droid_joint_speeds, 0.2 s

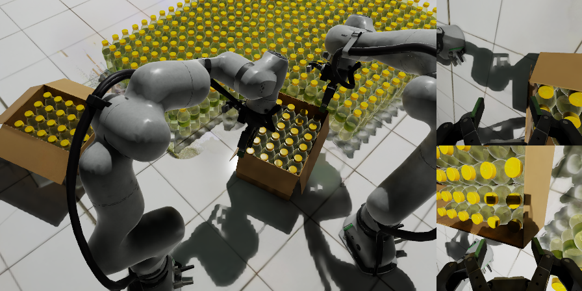R joints 23 0 -25 -125 16 102 -58, 430 -332 222, -36 27 -89, 70 -56 -45, 80. L joints 15 20 -72 -112 11 92 -111, 278 21 241, -34 30 -89, 69 -56 -45, 79. Camera -321 247 1191, 55 -12 -82, -19 -98 2

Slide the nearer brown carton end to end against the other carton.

[0.00, 0.09, 0.00, -0.06, 0.05, 0.13, -0.06, 0.12, -0.07, 0.06, 0.08, -0.06, 0.05, 0.10, -0.03, 0.12]
